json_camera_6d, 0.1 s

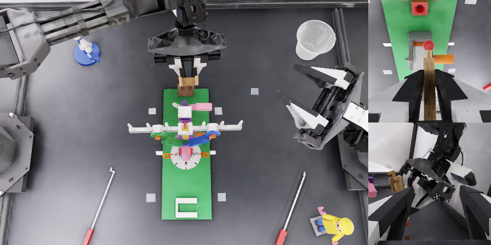R 182 -69 562, -86 -51 -5, 50 -86 4, 45. L 10 -90 694, 6 65 76, 100 -5 -3, 11. Camera 800, -1 -29 -96
{"right": {"position": [0.182, -0.069, 0.562], "rotation": [0.067, -0.011, -0.998, 0.504, -0.862, 0.043], "gripper": 0.045}, "left": {"position": [0.010, -0.090, 0.694], "rotation": [-0.017, -0.758, 0.652, 0.998, -0.048, -0.031], "gripper": 0.011}}

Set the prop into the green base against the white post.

{"right": {"position": [0.182, -0.069, 0.561], "rotation": [0.068, -0.010, -0.998, 0.505, -0.862, 0.043], "gripper": 0.046}, "left": {"position": [0.004, -0.067, 0.722], "rotation": [0.005, -0.753, 0.658, 1.000, -0.008, -0.017], "gripper": 0.000}}
